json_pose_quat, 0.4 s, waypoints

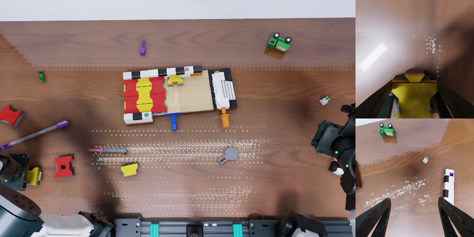R 247 -338 205, 67 -24 -70, -33 -94 1, 63. L 157 536 18, -3 29 -96, 100 7 0, 52. Camera 54 30 794, 35 2 -93, 0 -100 -2
{"right": {"position": [0.247, -0.338, 0.205], "rotation": [0.068, 0.909, -0.155, 0.381], "gripper": 0.063}, "left": {"position": [0.157, 0.536, 0.018], "rotation": [0.108, -0.674, -0.724, -0.097], "gripper": 0.052}}

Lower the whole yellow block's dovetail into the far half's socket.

{"right": {"rotation": [0.068, 0.909, -0.156, 0.381], "gripper": 0.062}, "left": {"position": [0.158, 0.538, 0.034], "rotation": [0.109, -0.673, -0.724, -0.104], "gripper": 0.011}}
